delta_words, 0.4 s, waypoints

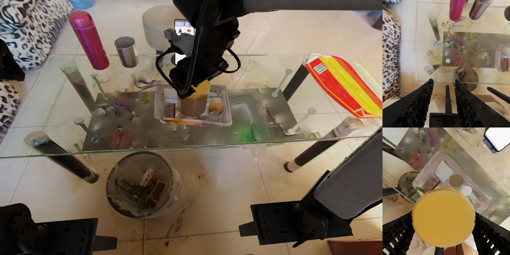R 19 328 344, -20 96 20, 71 0 71, 86. L -342 243 269, -4 90 43, 100 0 9, 41. Camera 458, 4 84 55, 100 -4 0

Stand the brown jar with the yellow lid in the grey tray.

R down 33 away 4 tipaway 0 close 10 L right 0 tipaway 0 open 1
